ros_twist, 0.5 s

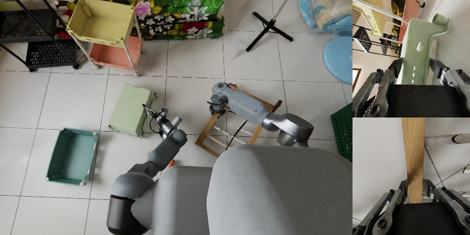R 426 -115 53, -13 -10 -99, -50 -86 15, 36. L 451 318 95, 66 71 -24, 6 -37 -93, 64. Camera 75 114 1201, 28 1 -96, 6 -100 0

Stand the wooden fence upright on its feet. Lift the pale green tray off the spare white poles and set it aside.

right_twist: {linear: {x: 0.001, y: -0.002, z: 0.138}, angular: {x: 0.43, y: -0.24, z: 0.00}}
right_gripper: {position: 0.000}
left_twist: {linear: {x: 0.022, y: 0.088, z: 0.015}, angular: {x: 0.00, y: 0.00, z: 0.00}}
left_gripper: {position: 0.025}
